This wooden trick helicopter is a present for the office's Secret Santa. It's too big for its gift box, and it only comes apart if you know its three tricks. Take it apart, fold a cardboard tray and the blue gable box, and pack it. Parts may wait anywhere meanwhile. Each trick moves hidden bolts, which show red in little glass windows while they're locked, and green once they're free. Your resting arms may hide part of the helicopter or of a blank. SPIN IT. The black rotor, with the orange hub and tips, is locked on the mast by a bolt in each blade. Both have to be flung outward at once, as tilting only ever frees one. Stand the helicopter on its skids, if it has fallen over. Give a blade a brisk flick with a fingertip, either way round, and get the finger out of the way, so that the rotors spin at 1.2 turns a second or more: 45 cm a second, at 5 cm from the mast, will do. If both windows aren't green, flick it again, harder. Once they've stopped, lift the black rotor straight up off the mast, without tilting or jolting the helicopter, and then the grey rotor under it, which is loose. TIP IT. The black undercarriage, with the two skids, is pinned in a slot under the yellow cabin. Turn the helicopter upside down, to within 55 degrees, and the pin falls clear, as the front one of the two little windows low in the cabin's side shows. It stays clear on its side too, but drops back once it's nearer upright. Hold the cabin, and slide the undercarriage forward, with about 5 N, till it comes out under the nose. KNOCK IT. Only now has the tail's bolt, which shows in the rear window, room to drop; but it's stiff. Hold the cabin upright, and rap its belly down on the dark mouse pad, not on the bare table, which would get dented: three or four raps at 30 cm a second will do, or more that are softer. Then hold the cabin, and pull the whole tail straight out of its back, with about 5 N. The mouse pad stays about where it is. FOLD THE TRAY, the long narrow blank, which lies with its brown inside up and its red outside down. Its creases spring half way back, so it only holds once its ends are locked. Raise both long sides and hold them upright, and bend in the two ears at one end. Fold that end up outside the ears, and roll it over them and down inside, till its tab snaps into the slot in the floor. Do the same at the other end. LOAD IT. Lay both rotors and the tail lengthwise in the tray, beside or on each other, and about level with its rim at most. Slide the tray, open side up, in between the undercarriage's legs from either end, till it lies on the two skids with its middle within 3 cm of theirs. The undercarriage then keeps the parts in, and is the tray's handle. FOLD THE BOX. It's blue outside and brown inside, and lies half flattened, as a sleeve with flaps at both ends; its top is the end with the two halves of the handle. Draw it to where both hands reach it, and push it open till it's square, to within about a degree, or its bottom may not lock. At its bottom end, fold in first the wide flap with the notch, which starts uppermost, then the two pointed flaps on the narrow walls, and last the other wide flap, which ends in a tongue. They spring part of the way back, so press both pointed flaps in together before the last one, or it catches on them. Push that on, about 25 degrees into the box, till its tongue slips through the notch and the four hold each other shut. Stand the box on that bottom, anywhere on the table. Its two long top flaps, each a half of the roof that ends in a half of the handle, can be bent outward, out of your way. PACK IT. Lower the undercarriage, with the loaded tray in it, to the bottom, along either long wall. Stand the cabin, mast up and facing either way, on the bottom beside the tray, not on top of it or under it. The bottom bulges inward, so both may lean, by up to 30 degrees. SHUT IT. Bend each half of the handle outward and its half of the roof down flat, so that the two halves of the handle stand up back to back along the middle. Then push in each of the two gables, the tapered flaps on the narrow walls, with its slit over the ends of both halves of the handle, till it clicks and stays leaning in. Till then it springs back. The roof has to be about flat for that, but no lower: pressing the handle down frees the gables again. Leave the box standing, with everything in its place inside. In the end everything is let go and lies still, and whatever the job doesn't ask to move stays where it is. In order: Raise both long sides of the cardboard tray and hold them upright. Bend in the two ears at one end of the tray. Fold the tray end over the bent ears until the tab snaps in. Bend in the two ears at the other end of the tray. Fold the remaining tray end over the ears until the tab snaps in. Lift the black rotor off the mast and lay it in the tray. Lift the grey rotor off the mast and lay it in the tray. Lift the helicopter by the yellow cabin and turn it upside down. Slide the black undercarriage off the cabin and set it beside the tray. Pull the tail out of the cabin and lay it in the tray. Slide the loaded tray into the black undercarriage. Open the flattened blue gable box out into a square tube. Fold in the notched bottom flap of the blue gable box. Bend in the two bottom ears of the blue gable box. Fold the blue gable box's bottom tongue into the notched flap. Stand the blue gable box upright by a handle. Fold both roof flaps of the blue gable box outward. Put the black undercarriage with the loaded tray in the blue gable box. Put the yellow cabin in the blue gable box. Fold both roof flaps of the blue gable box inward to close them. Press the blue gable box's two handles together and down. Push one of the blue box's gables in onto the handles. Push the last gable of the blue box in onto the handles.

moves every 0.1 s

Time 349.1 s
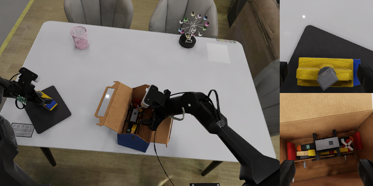C559 R519660328449583525543500590077 L406687355525589539584500446089

R545455497505528511500 L501504500
R555461496506528510500 L501503500
R563475498504531507500 L501503499
R567487500502533504500 L501503499
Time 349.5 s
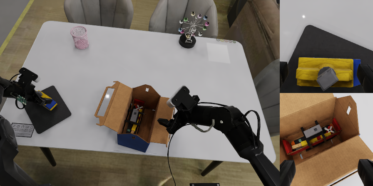C559 R538650323454578543568500573077 L406688355525589539584500446089

R570502501500537502500 L501503500
R573511500498540500500 L501502500
R574516497499541500500 L501502500
R573516495500541500500 L501503500
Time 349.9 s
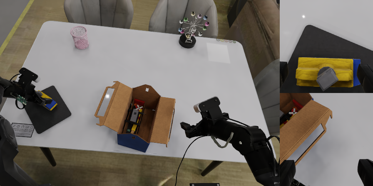C559 R559653319473580553590501543077 L406688355525589539584500446089

R563514495502536500500 L501503500
R554511496503531500500 L501502500
R539507500503523499500 L501502500
R528504503503517499500 L501502500
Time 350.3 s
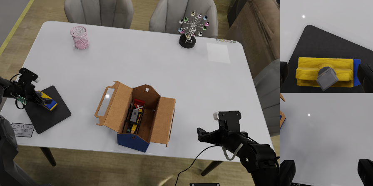C559 R577658312494581558600501509077 L406688355525589539584500446089

R516500508503510499500 L501503500
R509498511504505499500 L501503500
R506496513504502499500 L501502500
R505496513503501499500
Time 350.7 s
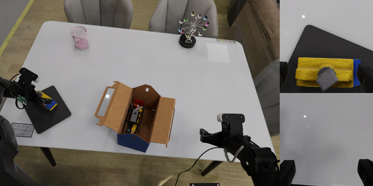C559 R580659310498581559600501502077 L406688355525589539584500446089

R504496513503501499500
R502496513503501499500
R502496513503501499500
R502496513
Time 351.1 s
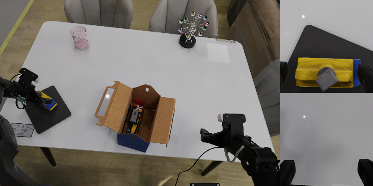C559 R581659310499581559600501500077 L406688355525589539584500446089

R502496513503500499500
R502496513503500499500
R502496513503500499500
R502496513503500499500
R502496513503500499500
R502496513503500499500
R502496513503500499500
R502496513503500499500
R501497511
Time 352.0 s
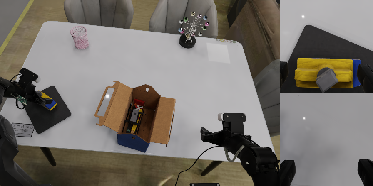C559 R581659312499579561600501501077 L406688355525589539584500446089

R501498509
R501498506
R501497504
R501497504
R501497504
R501498503
R501498503
R501498503
R501498503 L500500500500500499492
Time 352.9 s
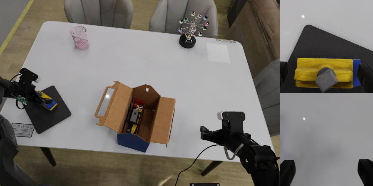C559 R581659313499579561600501501077 L406688355525589539584500446089

R501498503 L500500500500500499492
R501498503 L500500499500500500485
R501498502 L499500499500500500485
L498499500500499500485
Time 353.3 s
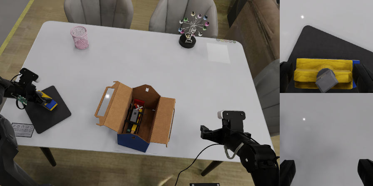C559 R581659313499579561600501501077 L407688355526588539584499446076

L498500499500500500485
L498500499500500500492
L498500499500500500492
L498500499500500500492
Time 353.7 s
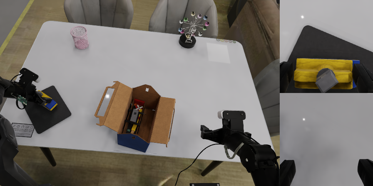C559 R581658313499579561600500501077 L407688355526588539584499446075

hold
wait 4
L500482500501499501490
L500464500503498502490
L503448501504498504490
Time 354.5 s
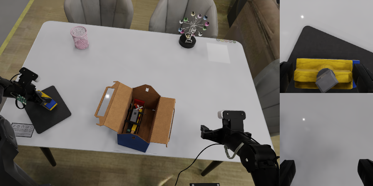C559 R581658313499579561600500501077 L407685355526588539584500446075

L506436503505499505490
L518435506506504505490
L532439509506508504490
L545442511509511505490
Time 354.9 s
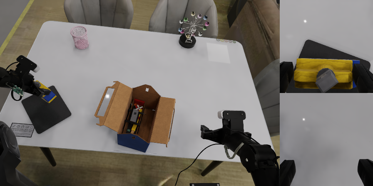C559 R581658313499579561600500501077 L411670356525588541582504443075

L552443512511512505490
L554443512515511506490
L556443511518511506490
L557444509520510506490
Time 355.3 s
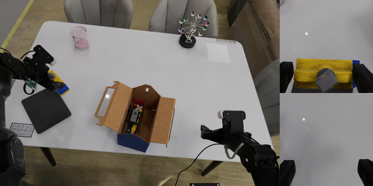C559 R581658313499579561600500501077 L432653358529583547570516430075

L557445509521510505490
L558449506521511503490
L559452504520511502490
L561456500519513501490
